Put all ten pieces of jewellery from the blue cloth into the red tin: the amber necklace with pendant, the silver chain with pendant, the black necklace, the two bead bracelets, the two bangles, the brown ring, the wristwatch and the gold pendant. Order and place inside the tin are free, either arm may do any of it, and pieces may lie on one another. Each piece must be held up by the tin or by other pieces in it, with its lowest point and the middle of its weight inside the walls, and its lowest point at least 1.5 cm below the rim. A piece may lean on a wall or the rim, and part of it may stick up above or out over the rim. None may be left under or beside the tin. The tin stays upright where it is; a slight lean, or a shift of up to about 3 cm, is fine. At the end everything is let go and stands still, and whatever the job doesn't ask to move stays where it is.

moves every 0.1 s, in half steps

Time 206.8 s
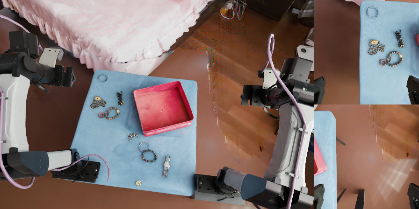C562 R594649337508588546599498486090 L415649357506588547600499490090

L505504514498500500460
L508510525498500500460
L521530558494500501460
L530546588492500501480
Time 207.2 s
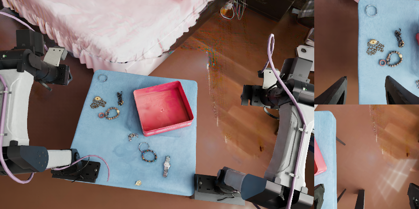C562 R594649337508588546599498486090 L417652359506590544599498489042

L538570615486498503489
L537582629484496503500
L535590633484496505500
L535594629484496505500
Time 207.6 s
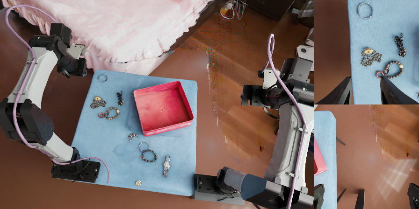C562 R594649337508588546599498486090 L425670379506596528599498487031

L534600622482496506500
L536606615478496506500
L533614606478496506500
L530620594476498506500
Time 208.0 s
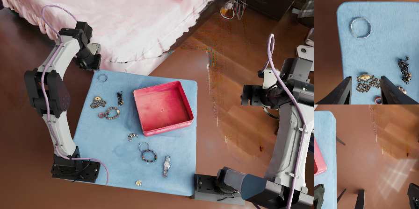C562 R594649337508588546599498486090 L431690399504599517599498487031

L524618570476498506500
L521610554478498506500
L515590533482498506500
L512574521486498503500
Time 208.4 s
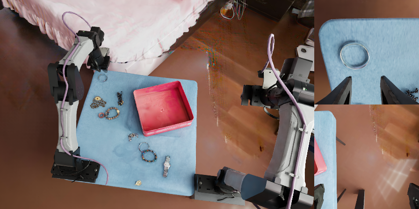C562 R594649337508588546599498486090 L434709410502600508599499487031

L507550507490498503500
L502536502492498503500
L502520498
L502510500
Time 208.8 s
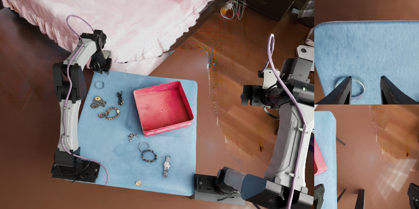C562 R594649337508588546599498486090 L435713411502600506599499487031

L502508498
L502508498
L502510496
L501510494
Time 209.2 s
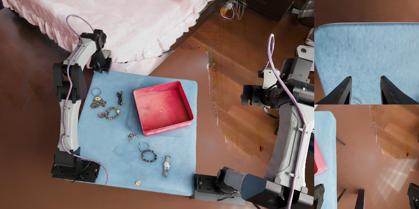C562 R594649337508588546599498486090 L435713411502600507599499487031

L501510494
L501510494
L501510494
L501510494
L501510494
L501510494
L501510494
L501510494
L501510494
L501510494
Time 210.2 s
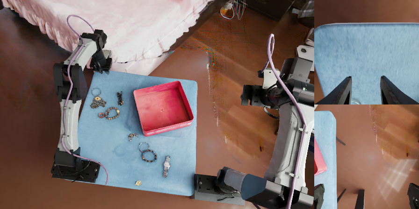C562 R594649337508588546599498486090 L435714411502600506599499488031

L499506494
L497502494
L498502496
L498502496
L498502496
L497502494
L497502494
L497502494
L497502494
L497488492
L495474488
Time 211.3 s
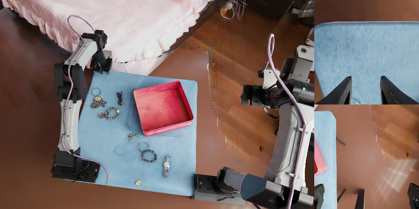C562 R594649337508588546599498486090 L435714411501600505599499488031

L486454457
L478436426494500503500
L467446396494500503500
L465450399502500500500
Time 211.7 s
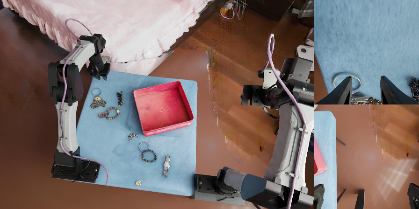C562 R594649337508588546599498486090 L433711397500600497599500488031

L469486422504500500500
L472520452506500499500
L483530487508502499500
L488524501510502499500
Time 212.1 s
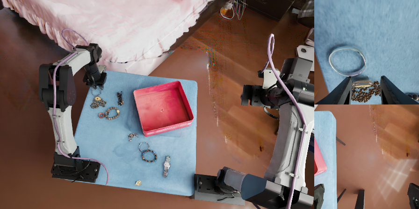C562 R594649337508588546599498486090 L430715387499600494599500489031

L493500511512502499500
L493490511512502499500
L493486507508502499500
L492484503506502499500
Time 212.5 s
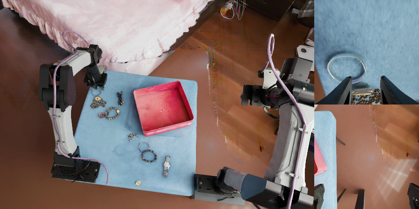C562 R594649337508588546599498486090 L430717388500600496599500488031

L492482501
L492482501
L492482501
L492482501
L492482501
L492482501
L492482501
L494484501
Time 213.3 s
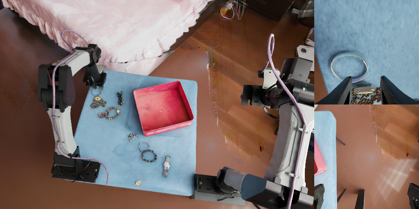C562 R594649337508588546599498486090 L429715388500600498599500488031

L498490500
hold
L500504496
L500504496
